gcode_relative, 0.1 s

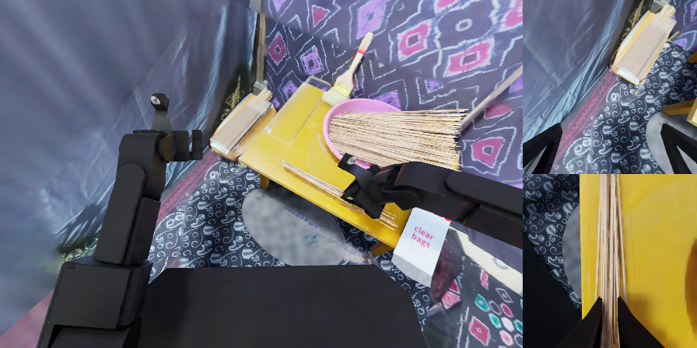R 452 -187 290, 28 37 -89, 82 -57 2, 13. L 579 225 342, 66 0 -75, -1 -100 0, 99. Base. Camera 218 26 805, 50 -1 -86, -2 -100 0

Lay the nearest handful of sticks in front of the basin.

T1 G91 G1 X-0.6 Y0.9 Z-3.9 A0.1 B0.2 C0.0 S8.8
T2 G91 G1 X0.0 Y0.0 Z0.0 A0.0 B0.0 C0.0 S100.0
